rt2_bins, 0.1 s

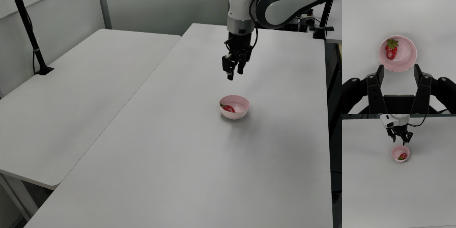R 569 118 172, 2 1 -100, -38 -93 -1, 56. Camera 353 1021 727, 38 -68 -62, -90 -44 -6

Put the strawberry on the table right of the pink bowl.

0 128 130 118 128 129 122 96
